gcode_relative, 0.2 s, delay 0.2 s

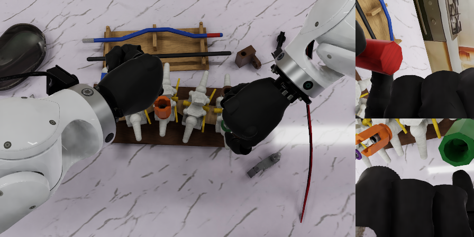R 359 -106 119, 9 -2 -100, 46 -89 6, 43, tips -26 -113 211, -14 -166 206, -24 -125 103, -9 -127 94, 10 -120 89. L 411 94 221, 52 37 -77, 52 -85 -5, 20, tips -1 146 194, 2 164 186, -15 136 94, 0 135 82, 16 127 79. Camera 151 -2 700, 35 2 -93, 0 -100 -2

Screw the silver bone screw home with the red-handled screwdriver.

T1 G91 G1 X0.0 Y0.0 Z0.0 A0.0 B0.0 C0.0 S44.8
T2 G91 G1 X-0.3 Y-10.7 Z-7.4 A-0.3 B0.2 C3.9 S0.9
